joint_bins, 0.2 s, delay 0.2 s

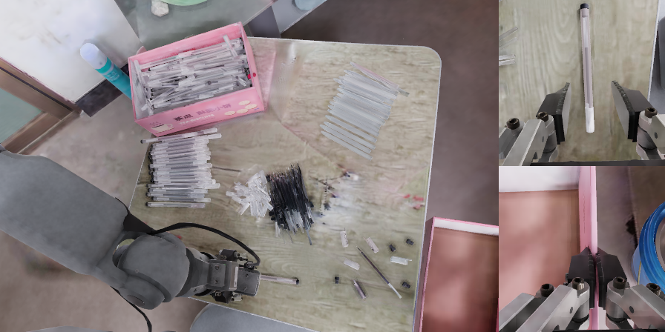R joints 62 -41 -160 80 58 23 1, 134 -503 -81, 65 -10 -75, -15 -99 0, 6. L joints -15 -65 106 -126 -78 40 -30, 145 16 63, -1 -21 -98, -100 6 0, 35. Camera 160 -185 863, 25 26 -93, 7 -97 -25

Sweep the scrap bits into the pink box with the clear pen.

125 113 143 133 112 115 125 0 126 113 140 138 122 111 125 68
